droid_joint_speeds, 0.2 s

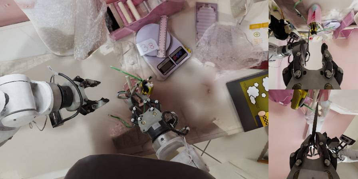R joints -96 -70 57 -133 84 7 -36, 359 14 220, 75 59 -29, -65 71 -26, 12. L joints 70 -39 -72 -130 -155 18 65, 352 116 235, 30 -62 -72, 89 45 -1, 49. Camera 188 -3 1013, 23 3 -97, 12 -99 0

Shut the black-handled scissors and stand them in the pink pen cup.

[0.13, -0.36, -0.22, 0.37, -0.24, -0.23, 0.03, 1.00, 0.00, 0.00, 0.00, 0.00, 0.00, 0.00, 0.00, 0.59]
